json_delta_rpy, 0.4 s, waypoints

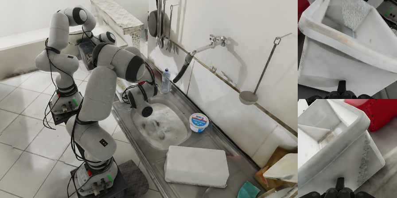R 364 113 55, 9 89 -45, 73 -37 -58, 0. L 398 442 53, -31 -83 -45, -87 6 49, 0. Camera -22 -827 1052, 35 61 -71, 86 -51 -1

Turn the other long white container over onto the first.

{"right": {"position": {"x": 0.2, "y": 22.4, "z": 46.8}, "rotation": {"roll": 3.7, "pitch": 5.3, "yaw": -1.4}}, "left": {"position": {"x": 1.3, "y": -34.6, "z": 41.1}, "rotation": {"roll": -0.9, "pitch": 5.6, "yaw": 2.9}}}
